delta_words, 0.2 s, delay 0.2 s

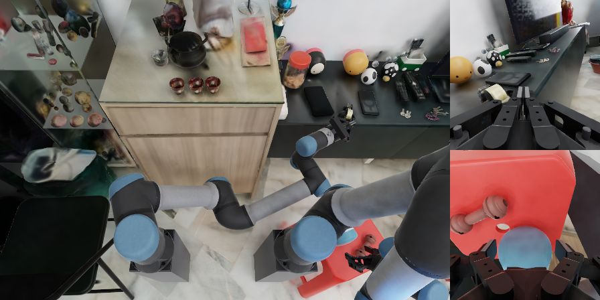R 518 1010 155, -18 85 49, -95 -3 -31, 78. L 578 907 674, 84 14 52, 48 25 -84, 1. Camera 1104, 2 86 51, 100 -2 0

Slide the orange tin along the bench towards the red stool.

R close 1 L left 37 up 36 away 29 tipnear 4 ccw 10 tipright 18 close 1
